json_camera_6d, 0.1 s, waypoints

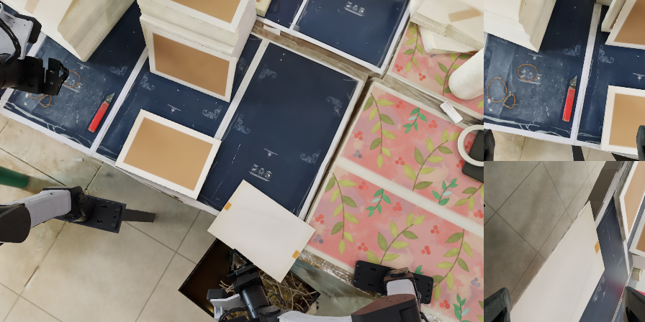R -7 255 984, -34 -61 71, -26 -67 -70, 76. L -408 -189 792, 10 -29 95, 97 23 -4, 98. Camera 1062, 0 -17 -99
{"right": {"position": [-0.007, 0.255, 0.984], "rotation": [-0.906, 0.418, -0.065, -0.259, -0.668, -0.697], "gripper": 0.076}, "left": {"position": [-0.408, -0.189, 0.792], "rotation": [0.204, -0.930, -0.307, 0.973, 0.226, -0.037], "gripper": 0.098}}

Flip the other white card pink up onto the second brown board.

{"right": {"position": [-0.012, 0.265, 0.981], "rotation": [-0.937, 0.286, -0.202, -0.003, -0.584, -0.812], "gripper": 0.073}, "left": {"position": [-0.407, -0.189, 0.792], "rotation": [0.200, -0.927, -0.316, 0.974, 0.222, -0.036], "gripper": 0.098}}
